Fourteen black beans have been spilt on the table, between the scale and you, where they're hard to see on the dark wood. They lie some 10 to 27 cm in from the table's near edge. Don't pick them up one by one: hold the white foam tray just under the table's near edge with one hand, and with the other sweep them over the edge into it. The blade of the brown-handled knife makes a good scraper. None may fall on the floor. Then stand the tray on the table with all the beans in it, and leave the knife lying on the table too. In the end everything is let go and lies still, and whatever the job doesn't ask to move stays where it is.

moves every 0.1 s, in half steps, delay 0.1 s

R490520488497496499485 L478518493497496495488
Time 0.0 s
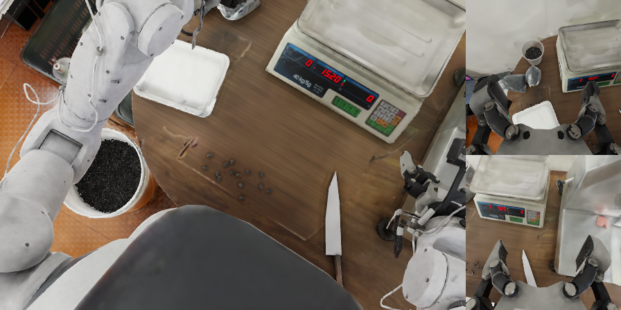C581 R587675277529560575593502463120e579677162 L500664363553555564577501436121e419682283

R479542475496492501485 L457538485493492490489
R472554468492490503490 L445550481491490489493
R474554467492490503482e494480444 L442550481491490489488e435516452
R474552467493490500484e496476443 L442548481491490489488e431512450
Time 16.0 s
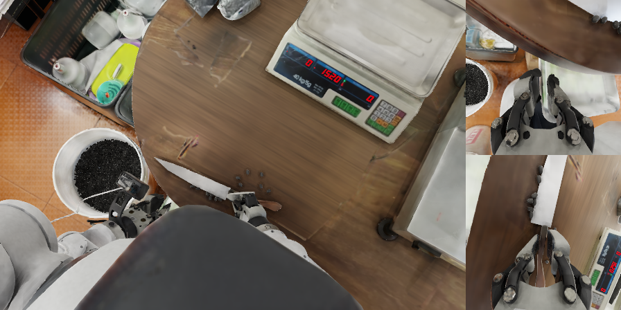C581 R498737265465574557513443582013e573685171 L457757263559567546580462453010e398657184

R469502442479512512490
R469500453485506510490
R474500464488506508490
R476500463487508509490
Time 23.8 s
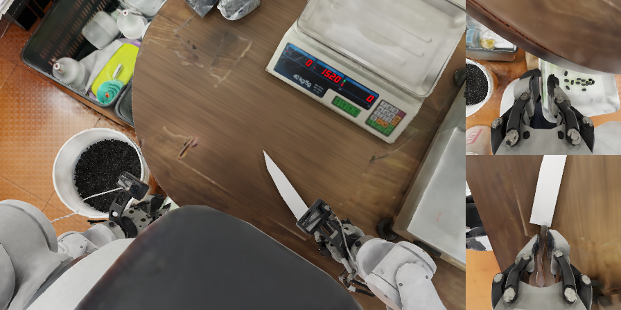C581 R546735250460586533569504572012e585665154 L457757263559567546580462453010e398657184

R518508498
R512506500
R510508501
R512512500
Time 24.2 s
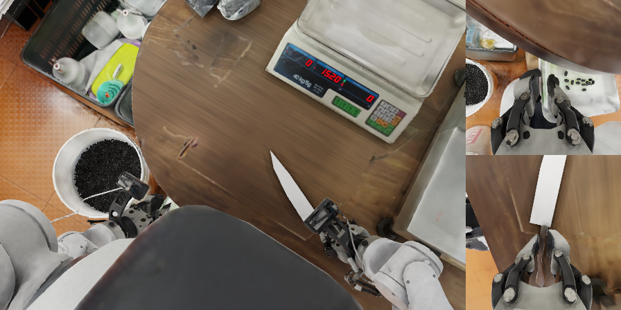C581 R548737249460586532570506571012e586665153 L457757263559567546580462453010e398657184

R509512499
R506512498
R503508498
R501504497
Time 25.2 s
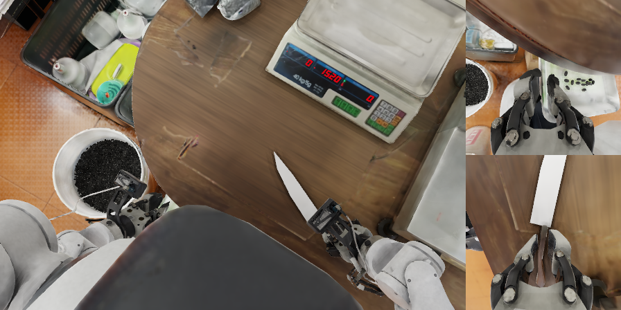C581 R550739249460586533570505571035e585665153 L452756266559566546579462453010e396658185

R502502499500500500506 L443504533
L439502535
L443504533
R502480499 L443502530
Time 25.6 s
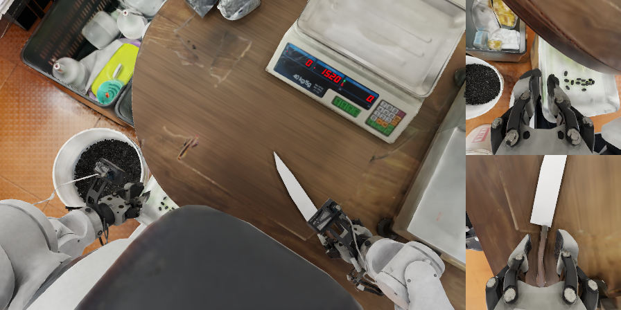C581 R550739249460586533570505571040e586665153 L441757273559566546580462453010e390659189

R502462499 L438502533500502500491
R502456503 L440504532
R512452497502500499511 L437506520
R519444490502500499511 L432506509
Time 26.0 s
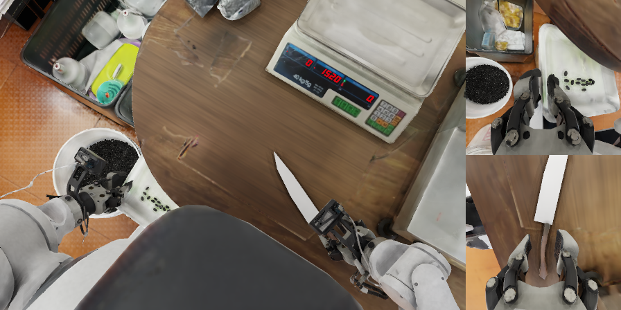C581 R550732248460586532570507571044e587661152 L431757278560566545579462452010e386660193

R522450490502500499507 L435506507500498500491
R524448486502500499510 L437508491
R528442481502500499509 L432510477
R527448482501500497506 L437512474497500499491
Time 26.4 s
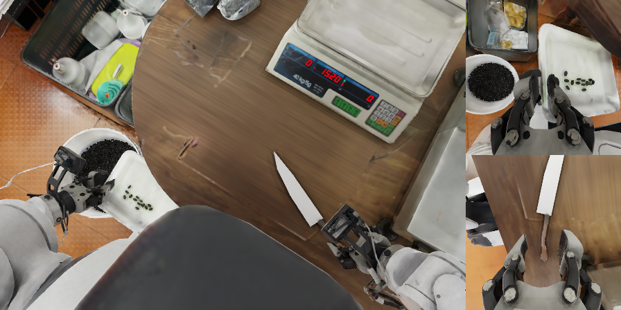C581 R555721244460586533571506571058e590652149 L418758277560565546579461452010e381658195

R513474491 L438504471e467472512
R503490501 L436496468497498499491e463464513
R499496503 L444498465
R499496503 L468472480496500498491
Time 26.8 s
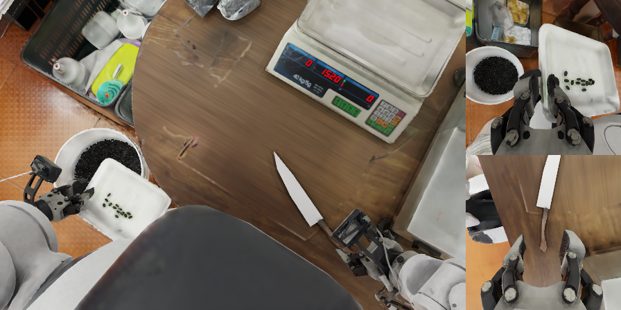C581 R557719243461586532571506571059e591646147 L407758271560565546579460454010e376652197

R499496503 L483442497
L488440500e469440504
L491440501499502498491e470436505
L494432499
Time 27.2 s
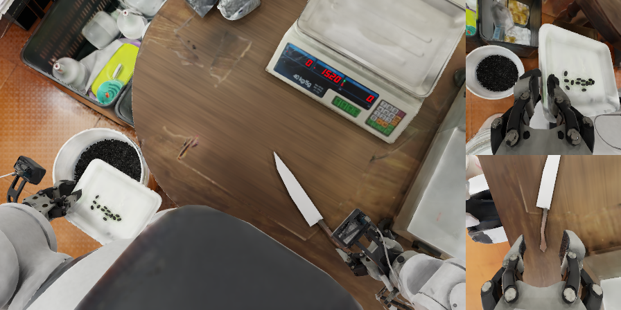C581 R557718243461586532571506571059e591646147 L404747271562564545578458454010e372642196

L494440502496502498491
L499438506
L504432509499502498491
L505442508
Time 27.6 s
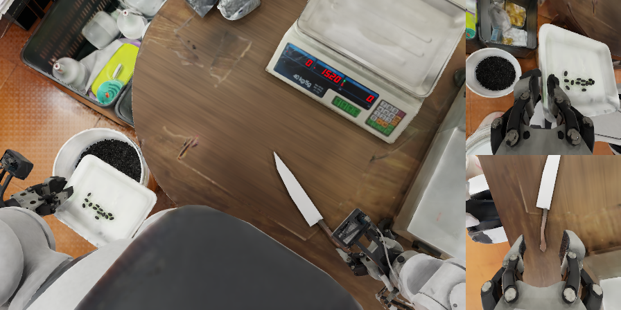C581 R557718243461586532571506571059e591646147 L404733273563564544577455454010e370634196

L528470517e512498485
L551488531e516528485
L561488541
L561492541
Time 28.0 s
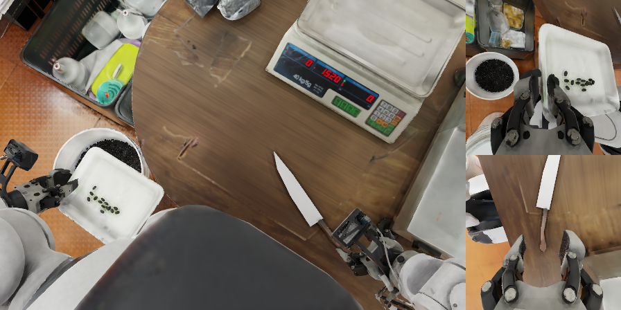C581 R557718243461586532571506571059e591646147 L412730278563564544577456454010e372634194

L564498539e513548498
L564498539e518556498
L564494542
L565496541
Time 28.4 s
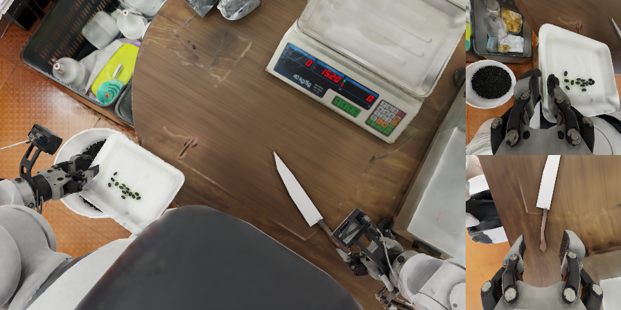C581 R557718243461586532571506571059e591646147 L423730285562565544577456454010e373642195

L565496536
L566496538
L567498540
L564496539e511556524
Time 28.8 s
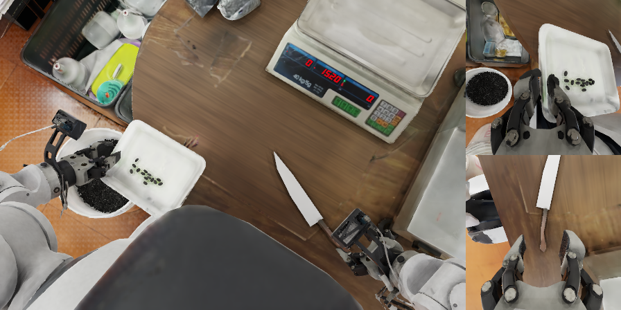C581 R557718243461586532571506571059e591646147 L435730293563565544577456455010e374651200

L563496538e515558526
L565496541
L563496538
L540496521
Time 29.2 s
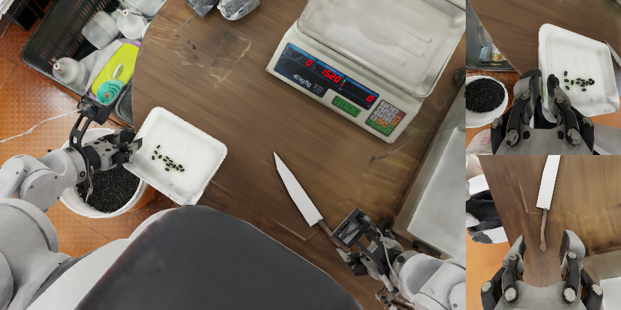C581 R557718243461586532571506571059e591646147 L447730300563564544577456455010e376661205

L531500518
L529506519
L532506520
L524506515
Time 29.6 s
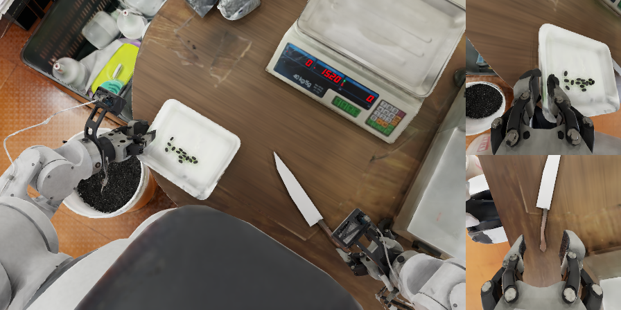C581 R557718243461586532571506571059e591646147 L453731304563564544577455454010e377667209

L519504511
L513502508
L508506504
L503512505
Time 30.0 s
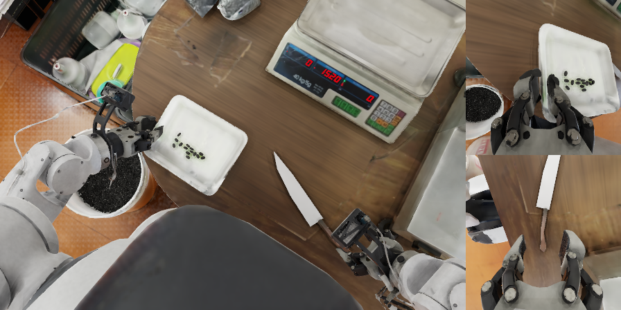C581 R557718243461586532571506571059e591646147 L456731306563564544577455454010e378670212

L503514505
L504514507
L505512504
L502508503
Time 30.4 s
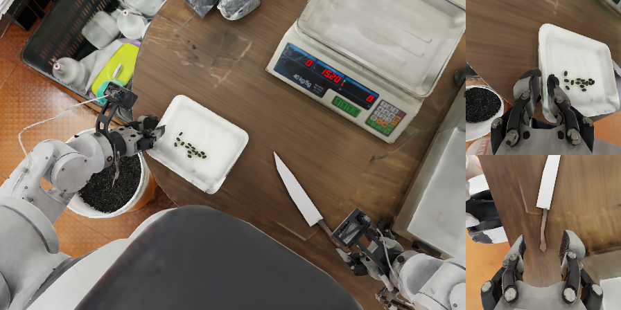C581 R557718243461586532571506571059e591646147 L456734307563564544577455454010e379671213

hold
hold
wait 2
L500500500499500498520
L500500500499500498520
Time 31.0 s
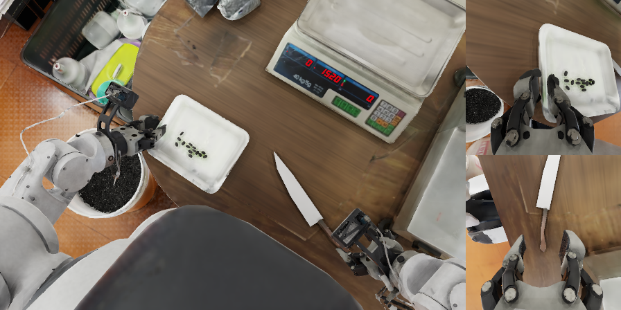C581 R557718243461586532571506571059e591646147 L457734307564564544576455454012e379672213

L500500500500500500516
hold
hold
hold
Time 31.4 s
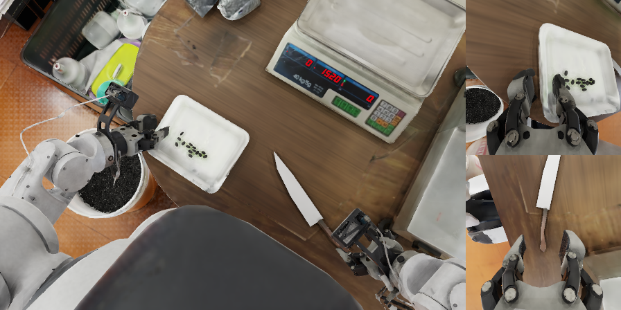C581 R557718243461586532571506571059e591646147 L457735307564564544577455454028e379671213

hold
L487476499
L474456500
L457444497500500500513
L448442494499500503513
L434442491499500503527
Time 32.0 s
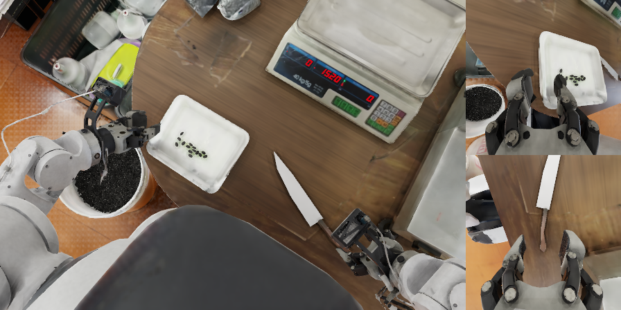C581 R557718243461586532571506571059e591646147 L450724307564564543576454454039e376666210

L427442488501500502520
L451470491501498502512
L481494496
hold
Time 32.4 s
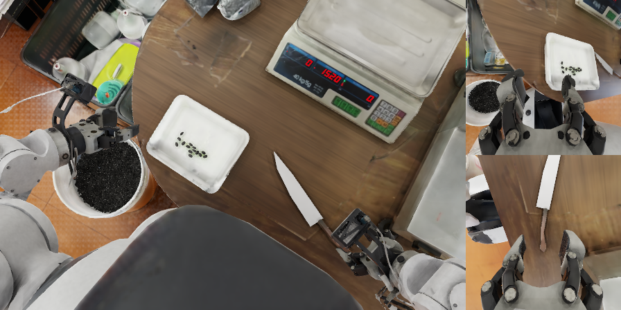C581 R557718243461586532571506571059e591646147 L441717305564564544577455454059e373658206

hold
hold
hold
hold
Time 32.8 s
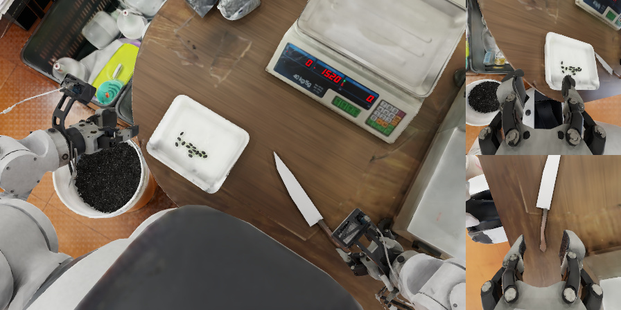C581 R557718243461586532571506571059e591646147 L441717305564564544577455454059e373658206

hold
hold
hold
hold
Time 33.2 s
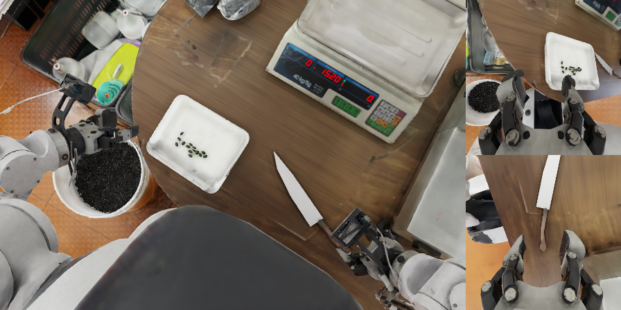C581 R557718243461586532571506571059e591646147 L441717305564563544577455454059e373658206

hold
hold
hold
hold
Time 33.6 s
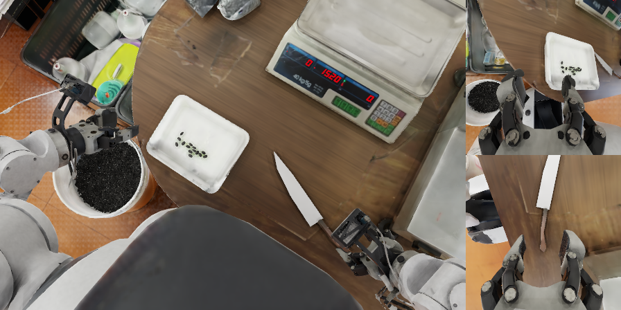C581 R557718243461586532571506571059e591646147 L441717305564563544577455454059e373658206

done
